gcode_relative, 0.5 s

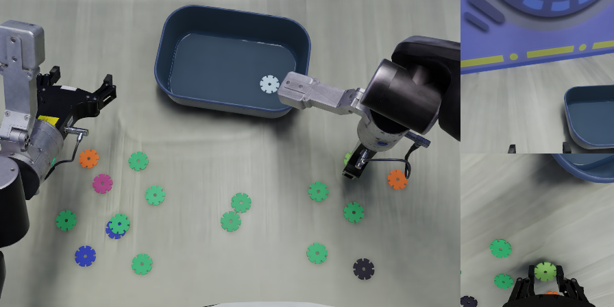R 378 -194 32, 0 0 -100, 86 -50 0, 32. L 462 216 156, 81 -14 -57, -17 -98 -1, 69. Camera 149 2 858, 28 0 -96, -1 -100 -1

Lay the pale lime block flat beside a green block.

T1 G91 G1 X-0.4 Y11.2 Z1.8 A-0.1 B0.1 C-0.2 S24.1
